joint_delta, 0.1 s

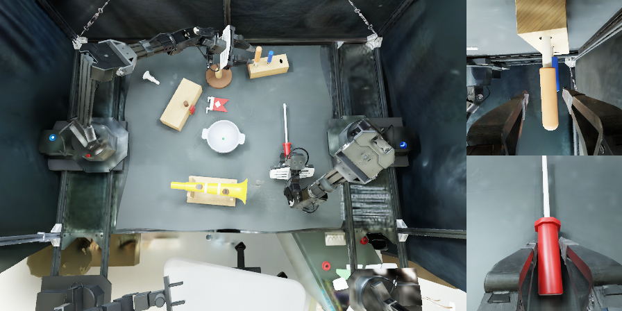R joints 41 30 34 -43 81 162, -27 -220 14, 89 2 -45, 2 -100 0, 22. L joints 41 35 -5 -76 36 -81, 303 -87 119, -4 -86 -51, 100 -5 1, 38. Camera -266 -8 1058, 21 -1 -98, -1 -100 1

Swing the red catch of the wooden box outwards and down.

R500500500500500500478 L511427550569523458503
